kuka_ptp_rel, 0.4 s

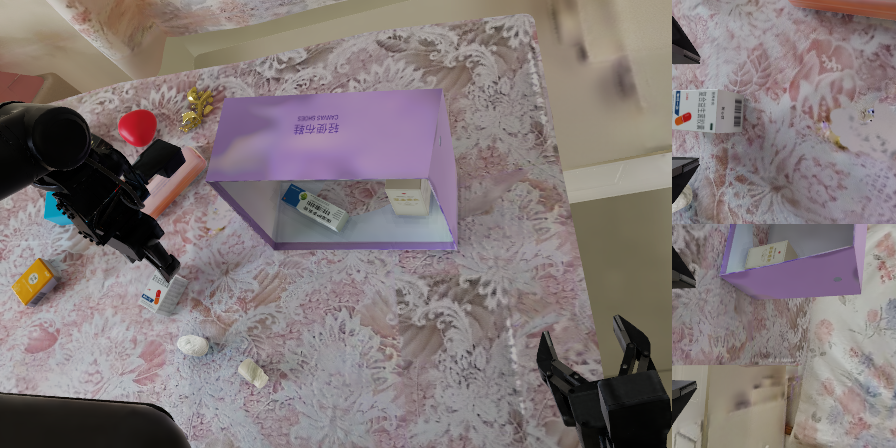R joints 21 -87 58 -128 -42 -31 -44, 253 -270 170, 85 23 -47, 26 -96 0, 69. L joints -75 44 -105 -70 110 78 21, 346 346 82, -29 12 -95, -40 -92 0, 70. Camera 155 -198 890, 29 28 -91, 8 -96 -27

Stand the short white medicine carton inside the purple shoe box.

R: PTP_REL {A1 -0.09, A2 0.04, A3 0.06, A4 -0.07, A5 0.01, A6 0.04, A7 -0.07}
R: GRIP(69.6)
L: PTP_REL {A1 1.03, A2 -0.35, A3 -0.52, A4 0.38, A5 -1.61, A6 -1.36, A7 -1.49}
L: GRIP(69.9)
